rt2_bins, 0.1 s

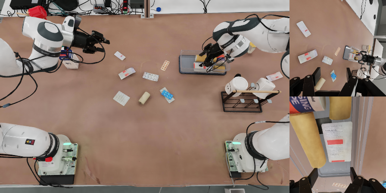R 527 -328 75, 5 45 -89, -99 12 0, 74. L 485 236 289, 20 -74 -64, 18 -61 77, 62. Camera -85 18 1038, 36 1 -93, 0 -100 -2

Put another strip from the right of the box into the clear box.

0 128 128 131 128 128 128 42 128 128 128 128 128 128 76
